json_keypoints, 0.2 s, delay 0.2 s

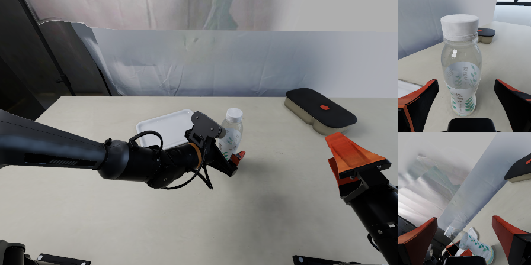R 178 -273 231, 99 11 8, 12 -58 -80, 100. L 287 -88 130, 62 -69 -37, -74 -67 -1, 100. Camera -2 -17 468, 70 0 -71, 1 -100 1
{"right": {"points": [59.5, -285.5, 221.7, 171.1, -237.9, 278.9, 185.9, -307.8, 182.8]}, "left": {"points": [212.4, -5.8, 174.2, 242.5, -128.4, 129.1, 331.7, -48.5, 130.2]}}

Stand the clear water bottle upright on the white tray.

{"left": {"points": [229.4, -19.9, 166.4, 260.0, -142.7, 121.9, 348.8, -62.2, 122.3]}}
